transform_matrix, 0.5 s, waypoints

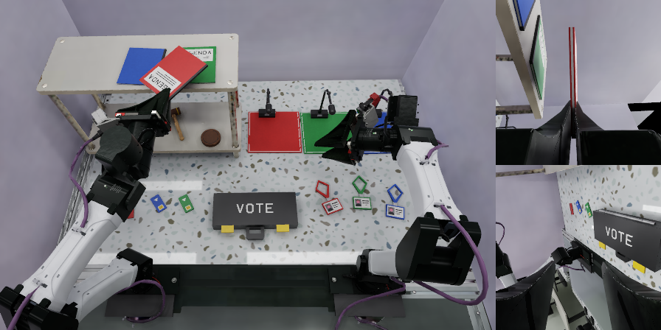R 282 -182 242, 38 80 -46, -11 -45 -89, 50. L 328 193 404, 99 -4 9, -9 10 99, 5. Camera -176 -5 964, 49 2 -87, 0 -100 -2
right matrix: 0.919 -0.109 0.379 0.282 -0.386 -0.452 0.805 -0.182 0.083 -0.885 -0.457 0.242; gripper: 0.050
left matrix: 0.049 -0.087 0.995 0.328 0.995 0.096 -0.041 0.193 -0.092 0.992 0.092 0.404; gripper: 0.005

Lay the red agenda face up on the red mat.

right matrix: 0.939 -0.206 0.276 0.292 -0.321 -0.231 0.919 -0.161 -0.125 -0.951 -0.283 0.264
left matrix: 0.370 -0.094 0.924 0.305 0.919 0.186 -0.348 0.126 -0.139 0.978 0.155 0.391; gripper: 0.000
